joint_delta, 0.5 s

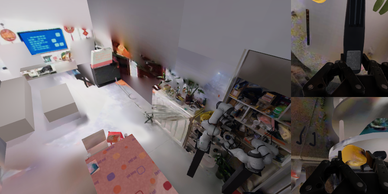R joints -11 -73 119 -152 70 149 56, 214 19 22, 62 -15 -77, 23 97 -1, 56. L joints -27 16 -5 -147 11 163 -33, 367 65 12, 1 2 -100, 18 98 3, 42. Camera -1488 495 1805, 70 38 -61, 48 -88 0

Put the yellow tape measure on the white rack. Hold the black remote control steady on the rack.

R481474517508513509503460 L499511501503500503499460
